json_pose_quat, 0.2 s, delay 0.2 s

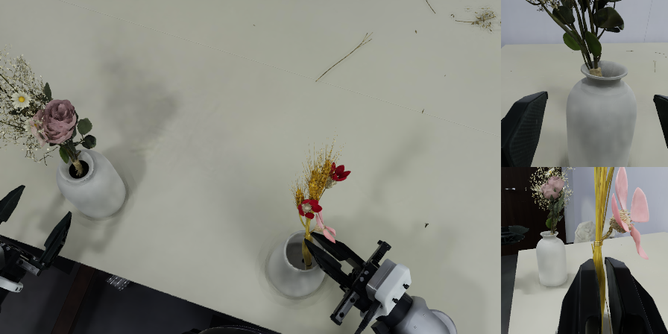R 246 -21 192, 34 92 18, 94 -35 -2, 5. L 191 323 142, 98 -17 5, -17 -98 1, 69. Camera 89 5 926, 29 10 -95, 32 -95 0
{"right": {"position": [0.246, -0.021, 0.192], "rotation": [0.444, -0.530, -0.360, -0.626], "gripper": 0.005}, "left": {"position": [0.191, 0.323, 0.142], "rotation": [0.066, 0.687, -0.057, 0.721], "gripper": 0.069}}

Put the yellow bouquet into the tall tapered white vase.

{"right": {"position": [0.242, -0.022, 0.175], "rotation": [0.445, -0.523, -0.366, -0.628], "gripper": 0.000}, "left": {"gripper": 0.070}}
